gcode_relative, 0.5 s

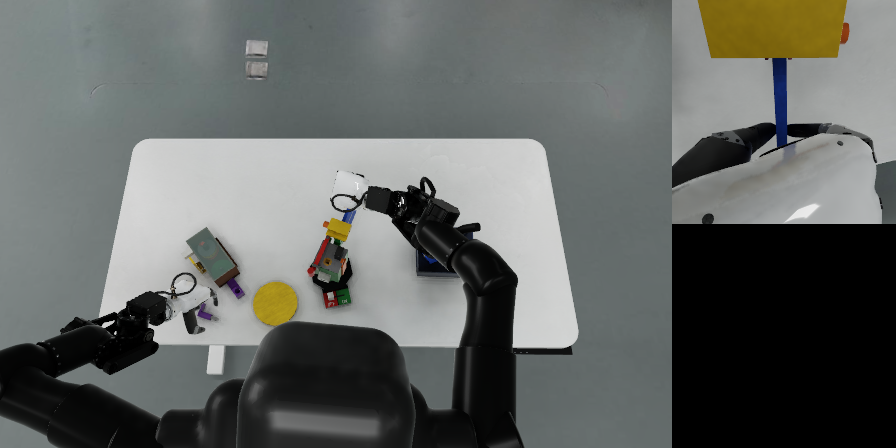R 543 -72 130, 18 -7 -98, 40 91 1, 7, tips -20 121 199, -21 156 219, -32 110 174, -53 115 167, -72 125 156. L 281 282 56, -36 -34 -87, 92 -30 -27, 63, tips 29 103 190, 30 197 197, 39 126 149, 60 131 142, 82 135 135. Camera 15 -40 1221, 40 1 -92, -2 -100 -2

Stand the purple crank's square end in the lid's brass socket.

T1 G91 G1 X0.0 Y0.0 Z0.0 A0.0 B0.0 C0.0 S0.0
T2 G91 G1 X-3.4 Y5.4 Z-3.7 A0.4 B0.4 C0.4 S68.1
